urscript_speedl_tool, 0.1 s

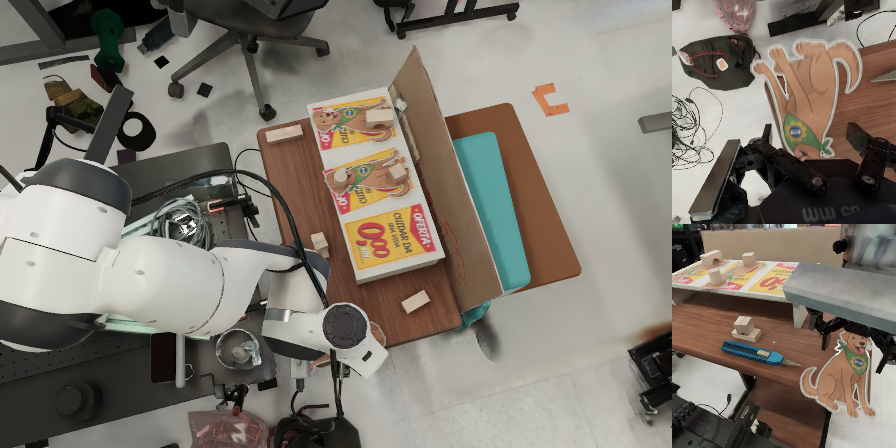R 21 1144 96, 0 100 2, -3 -2 100, 88. Camera 1159, 1 95 30, 100 -1 0

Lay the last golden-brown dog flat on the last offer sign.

speedl(in_tool([0.000, 0.000, 0.000, 0.00, 0.00, 0.00]), a=5)
rq_move(0)
